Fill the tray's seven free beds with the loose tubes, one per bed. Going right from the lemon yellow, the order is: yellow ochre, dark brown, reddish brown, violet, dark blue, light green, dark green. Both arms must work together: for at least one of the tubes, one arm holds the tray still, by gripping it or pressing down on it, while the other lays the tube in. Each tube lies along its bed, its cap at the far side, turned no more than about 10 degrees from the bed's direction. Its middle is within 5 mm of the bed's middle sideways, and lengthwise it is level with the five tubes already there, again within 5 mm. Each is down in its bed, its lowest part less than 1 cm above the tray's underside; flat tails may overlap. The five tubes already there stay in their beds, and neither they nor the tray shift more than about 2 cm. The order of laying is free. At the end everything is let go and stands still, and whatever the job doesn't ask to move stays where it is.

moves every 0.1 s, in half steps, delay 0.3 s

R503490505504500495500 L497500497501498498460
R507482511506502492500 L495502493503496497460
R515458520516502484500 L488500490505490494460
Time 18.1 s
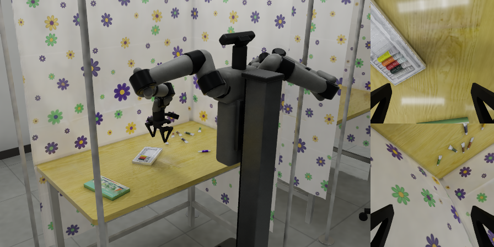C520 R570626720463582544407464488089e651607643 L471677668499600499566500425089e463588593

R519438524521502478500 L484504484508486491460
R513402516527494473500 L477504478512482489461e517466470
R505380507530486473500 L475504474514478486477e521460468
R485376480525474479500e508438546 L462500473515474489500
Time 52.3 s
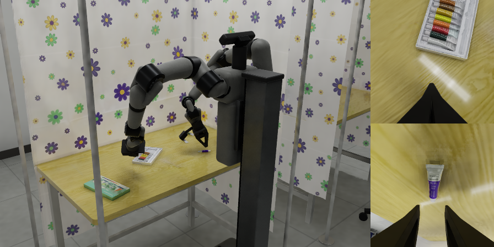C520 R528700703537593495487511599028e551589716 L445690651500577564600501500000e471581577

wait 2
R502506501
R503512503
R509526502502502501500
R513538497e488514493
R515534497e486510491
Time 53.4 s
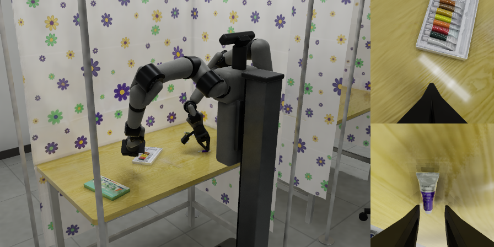C520 R530706704537593496487510599028e550592715 L445690651500577564600501500000e471581577

R504504498498502499478
R504502498498500499489
R504502498
R504502495
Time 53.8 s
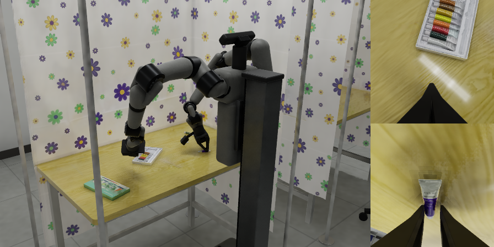C520 R530707703536593495488510599013e550593715 L445690651500577564600501500000e471581577

R503502497
R503486497
R504472498
R495456506502482501500
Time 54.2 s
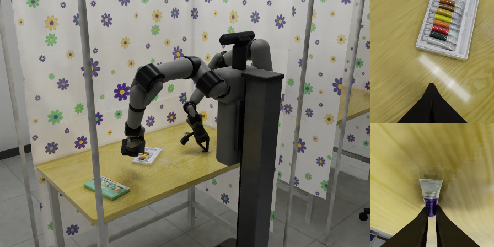C520 R530707703537593494488511599009e549591715 L445690651500577564600501500000e471581577

R486450517503466500500
R464458527503454503500
R451470530503450503500
R444482529503450503500
R444490529504450501500
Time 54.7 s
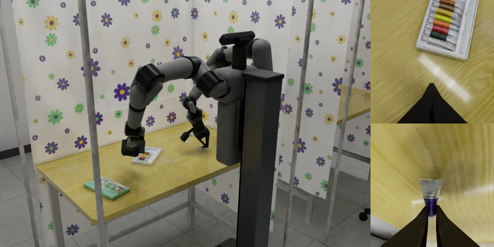C520 R527699705537593502469511594009e548586713 L445690651500577564600501500000e471581577

R445496532502450501500
R442496535503450503500e484490482
R441494539505450504500e490492487
R442496532503450503500
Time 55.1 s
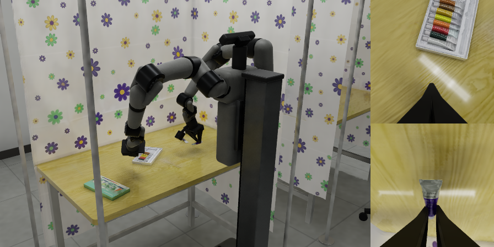C520 R519698709534593513441510580009e544582708 L445690651500577564600501500000e471581577

R443496531502450501500
R438494534503450503500
R437494531503450503500e500500500
R440494525503450503500e505504507
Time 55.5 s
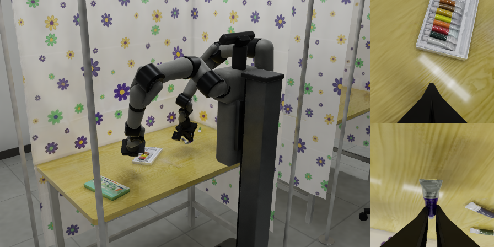C520 R508698716526593525417509555009e541580704 L445690651500577564600501500000e471581577

R439498517500452503500
R445500519502454501500
R440498512502452501500
R434498497500450503500e502512507
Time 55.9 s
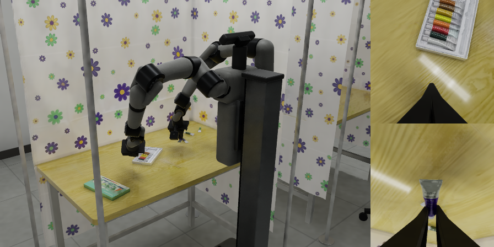C520 R493697721511594533402506517009e539580703 L445690651500577564600501500000e471581577

R437498491500450503500e504516511
R443500486497454503500
R449498489500454503500
R440498475502450504500
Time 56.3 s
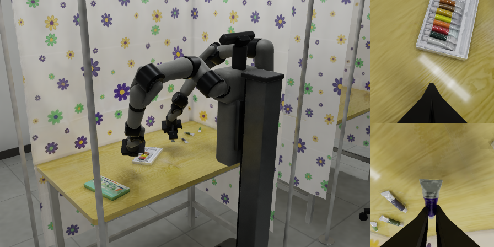C520 R482697721499593536401504485009e538581702 L445690651500577564600501500000e471581577

R441500458499448504500e493516499
R446500455497448503500e496518505
R454500459497452503500
R456500468499454504500
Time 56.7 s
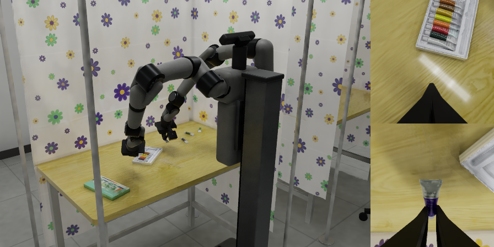C520 R470697716485593533414504449009e537583701 L445690651500577564600501500000e471581577

R450498453497450503500
R450500448496448502500
R452502452497448503500e485528490
R453504453497450503500e485532490
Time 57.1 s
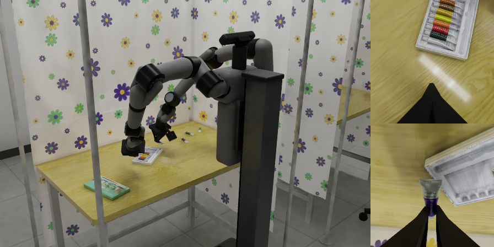C520 R461697709474593524436502423009e534587699 L445690651500577564600501500000e471581577

R462514458496460502500
R470522464497466500500
R482528472497478500500
R491528479497492500500
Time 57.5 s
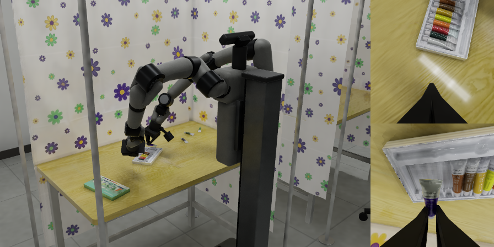C520 R452698701466593514465501406009e531592696 L445690651500577564600501500000e471581577

R499518492e504522508
R500506497e504510511
R502500507
R508502512
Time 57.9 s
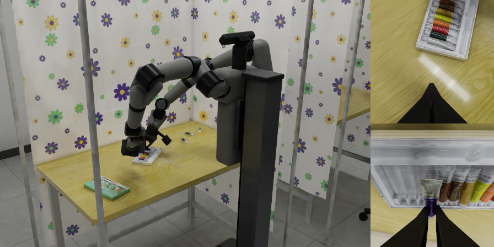C520 R449703696465593509474499403009e529598693 L445690651500577564600501500000e471581577

R505502509
R506502508
R503500505
hold
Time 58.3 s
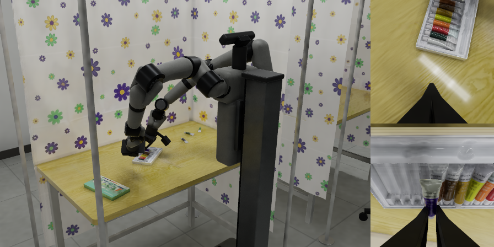C520 R449702696465593508474498404009e529599694 L445690651500577564600501500000e471581577

hold
hold
R503500503
R505502504
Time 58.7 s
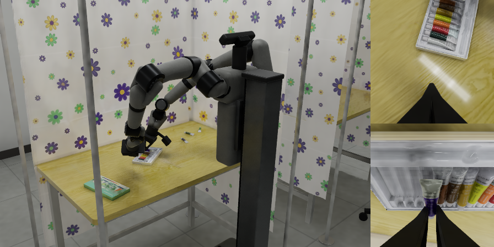C520 R450703697465593509473499404009e529599694 L445690651500577564600501500000e471581577

R505506504
R503508503
R500504500
hold
R498502499499500502508
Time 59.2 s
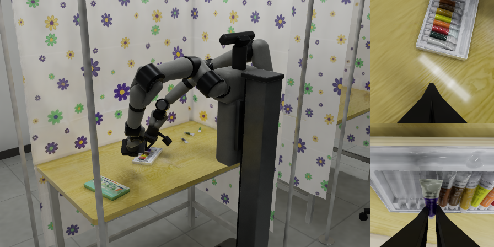C520 R451703698466593509474500403009e530598695 L445690651500577564600501500000e471581577

R498502499499500502508
R498502499499500502506
hold
hold
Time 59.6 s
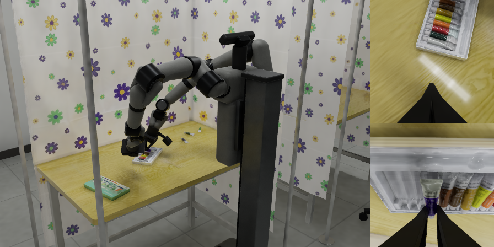C520 R451703698465593509474500403012e530599695 L445690651500577564600501500000e471581577

hold
R502484501500500500515
R503468503500502500515
R533458533500518500508
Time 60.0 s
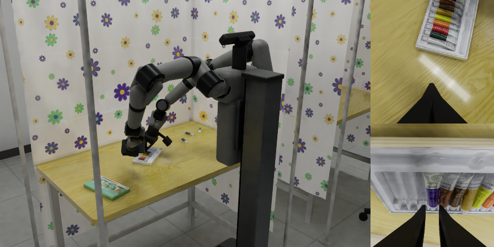C520 R451704698465593509474500403015e530598695 L445690651500577564600501500000e471581577

R561458561500534500500e551440561
R589474593501544498500e564448570 L502502507
R596486607503548500500 L504502517
R602494599501546498500 L509502536
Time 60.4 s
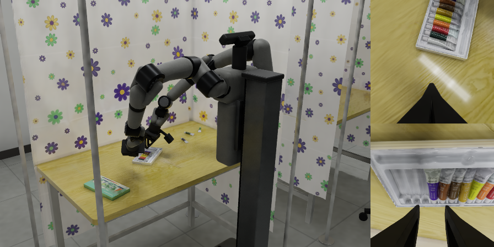C520 R455699699466593510468499405029e533593699 L445690651500577564600501500000e471581577

R600496589500546500500 L513502553
R599494591501546498500 L516500574
R600496592501546498500 L514500580
R594500587500544500500 L513510571
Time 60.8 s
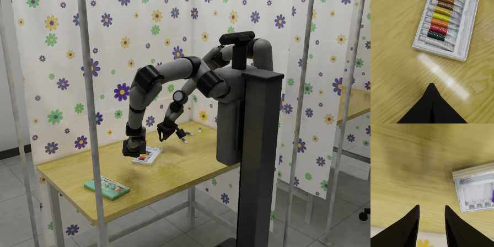C520 R476697719471593521438499422029e547584712 L447692655500578563600500500000e470584579

R588506582500542500500 L514518561502498501500
R557514556500528497487e542514525 L506520536
R528520532498514499487e526524519 L500520513
R508518506497504500493 L496514499
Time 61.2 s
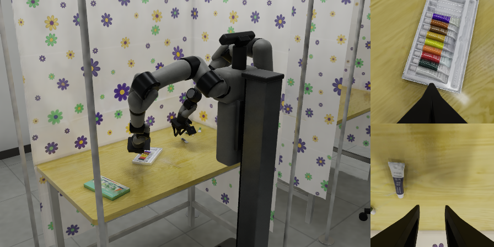C520 R495697737479593530418499443029e558582718 L450693669499577564600501500000e466590582

R501508498 L493504499
R496498505 L495498503
R496496505 L495498503
R495494503
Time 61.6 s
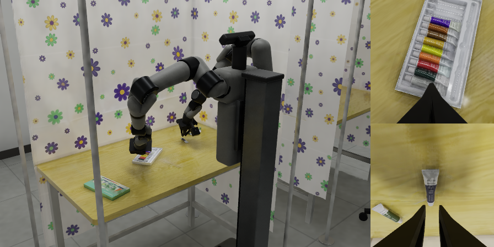C520 R499701740482594530414500449015e562584720 L450696670500577564600500501000e465594584

R496496502
hold
hold
hold
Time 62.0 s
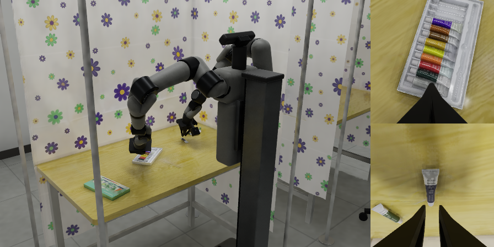C520 R499701740482594530414499449015e562584720 L450696671499577564600500501000e465594584

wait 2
R499506504
R498512509
R495526512500502500500
R492542504
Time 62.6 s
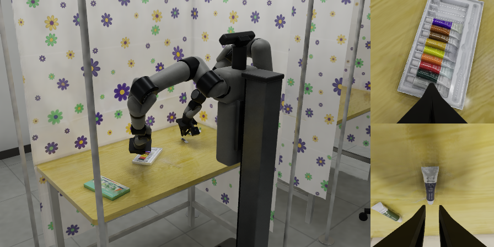C520 R499700741482594530414500449015e562585720 L450696671499577564600501501000e465594584

R491540495
R492530494
R494518492
R496516489e505518504
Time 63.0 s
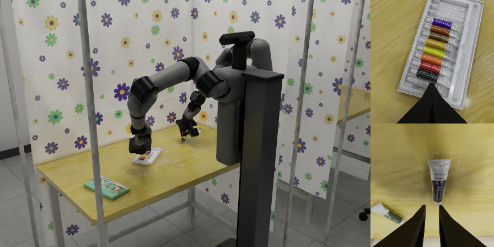C520 R498704745483593532413501451015e561588721 L450696671499577564600501501000e465594584

R499514486498500499491e506514505
R506512490497502497491
R511508496
R511508496
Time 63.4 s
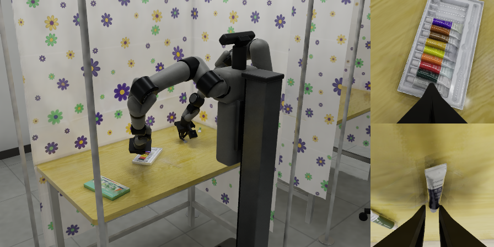C520 R495707745481593531414499450010e560591721 L450696671499577564600501501000e465594584

R509508495
R507508495
R505492494 L501506498
R505478494 L501510496
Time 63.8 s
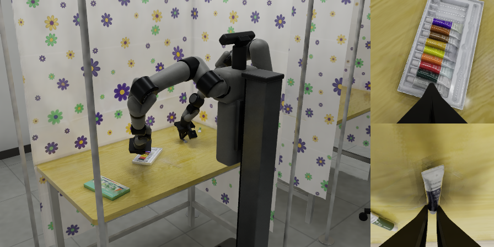C520 R496707745481593531413499450010e561591721 L450696671499577564600501501000e465594584

R480456478500486500500 L504522495
R453438466502472501500 L503530497
R424448444503462503500 L506530500
R404468422502456504500 L504522501503502500500
R392486404499454504500 L501512498
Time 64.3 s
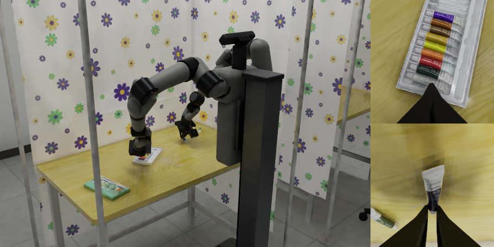C520 R496703742482594529416501446009e560589721 L449699669498577563600501501000e465595585

R396490410499456504500 L503508497
R397492414497458503500 L504508495
R398494409499456502500 L505508494
R398496407499456504500 L505508494
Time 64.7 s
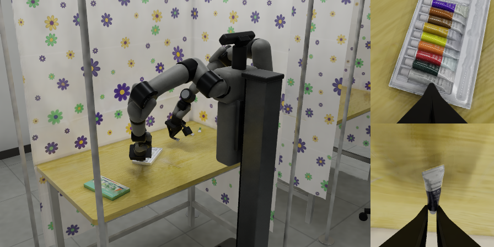C520 R480698728474594524434501424009e552587716 L450704669499577564600501501000e464599585

R400498401497456503500 L506510492
R417510415496464502500e438534434 L506508492
R430518428497470503500 L505508494
R460522454499482502500 L505506494
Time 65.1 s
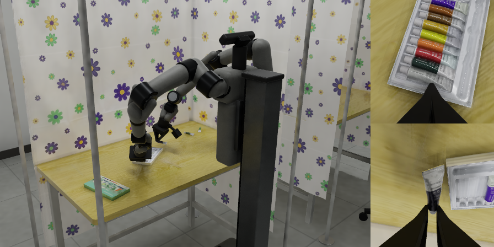C520 R462698712468594516459501409009e540592708 L450705668498576564600502500000e465599585

R480520470497494500500 L505506494
R492510488 L505506494
R494500498 L505506494
R492494494 L505506494
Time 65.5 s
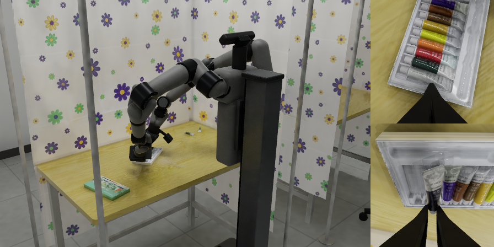C520 R452703701466594509473500404009e532598698 L450705668498576565600502500000e465599585

R492494494 L505506494
R492494494 L505506494
R494494495 L505506494
R495496496 L505506494
R497496500 L505506494
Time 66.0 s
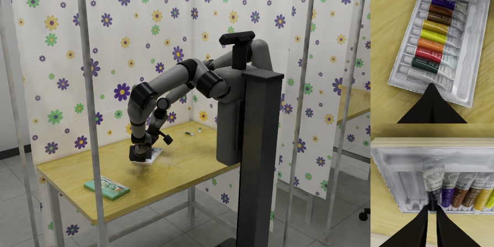C520 R451703701466594510473500404009e531600698 L450705668498576565600502500000e465599585

R498498499 L505506494
L505506494
L505506494
R494500500 L505506494
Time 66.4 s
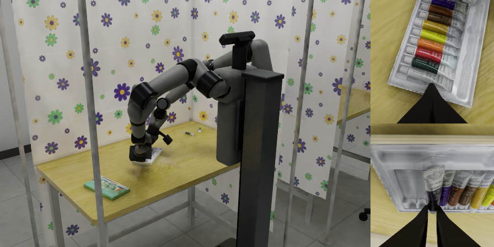C520 R451703701466594509474499403009e531600697 L450705668498576565600502500000e465599585

R490500502 L505506494
R490502502 L505506494
R494508495 L505506494
R495506493 L505506494
R497504495 L505506494
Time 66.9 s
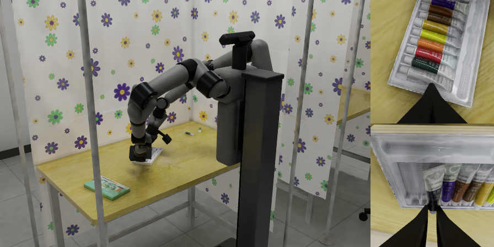C520 R450703702466593510474501403009e530600696 L450705668498576565600502500000e465599585

R498502496499500502507 L505506494
R500500497499500502507 L505506494
R501500498500500500505 L505506494
L505506494
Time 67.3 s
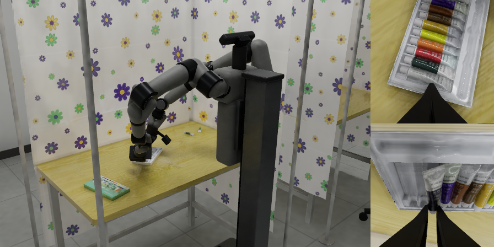C520 R449704702466593510474501403010e530601695 L450705668498576565600502500000e465599585

L505506494
L505506494
R502486501 L505506494
R502472504500502500500 L505506494
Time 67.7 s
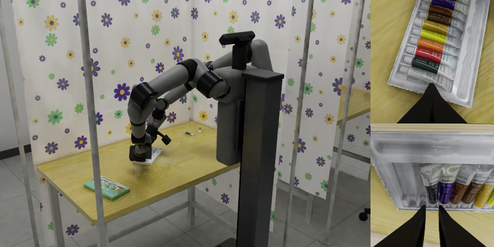C520 R449704701466593509475500403015e530601695 L450705668498576565600502500000e465599585

R524460536500520500515 L505506494
R551460567502534501515 L505506494
R577476601503544500509 L505506494
R585488616504548498500 L505506494
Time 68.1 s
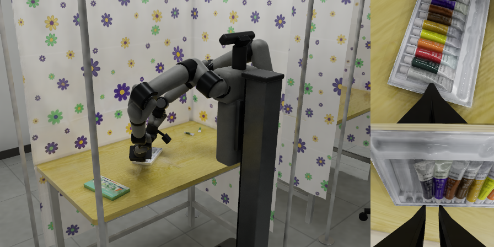C520 R450701700465593508474499404017e531598697 L450705668498576565600502500000e465599585

R592498611503548497500 L505506494
R590500601501546498500 L505506494
R588498603501548498500 L505506494
R591498603503548497500 L505506494
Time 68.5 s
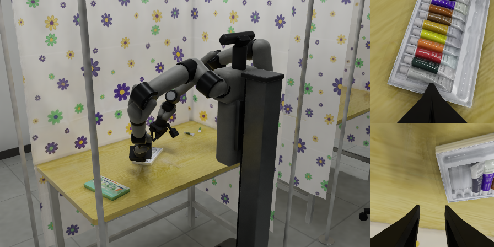C520 R466696718469593519444498417029e543589709 L450705668498576565600502500000e465599585

R593498601503548497500e548482524 L505506494
R591500597501546498500 L505506494
R588498597501546498500 L505506494
R589498596500548497500 L505506494
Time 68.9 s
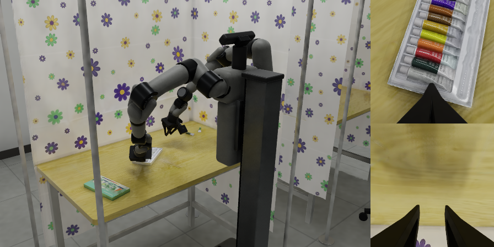C520 R480696735476593527423499436029e552586716 L450705668498576565600502500000e465599585

R593500594500548497500 L505506494
R592502596501548498500 L505506494
R591502594500548500500 L505506494
R594502597500548497500 L505506494
